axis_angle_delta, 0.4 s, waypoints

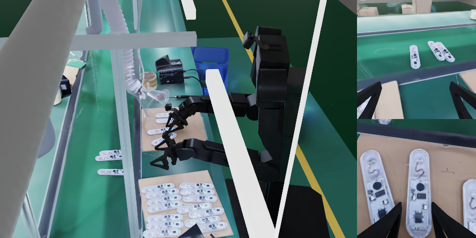R 438 -85 15, 65 27 -72, 38 -92 0, 43. L 448 227 93, 94 -1 -35, 0 -100 1, 99. Camera 163 1561 1213, 11 -82 -56, -99 -14 0

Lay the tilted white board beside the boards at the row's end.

right position: 0.3 0.0 -0.5; rotation: -1.00 -0.04 0.03 0.3; gripper: 2.0
